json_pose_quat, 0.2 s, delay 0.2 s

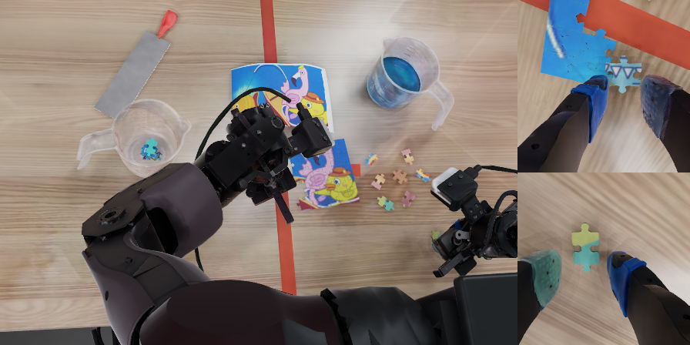R 177 -230 12, 17 13 -98, 58 -81 -1, 26. L 270 36 19, 8 -20 -98, -92 -39 0, 19. Camera 2 199 853, 31 -18 -93, -6 -98 17
{"right": {"position": [0.177, -0.230, 0.012], "rotation": [0.036, -0.947, -0.302, -0.101], "gripper": 0.026}, "left": {"position": [0.270, 0.036, 0.019], "rotation": [0.060, 0.829, -0.548, 0.087], "gripper": 0.019}}

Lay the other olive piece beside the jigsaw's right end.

{"right": {"gripper": 0.027}, "left": {"position": [0.271, 0.041, 0.040], "rotation": [0.059, 0.836, -0.537, 0.090], "gripper": 0.016}}
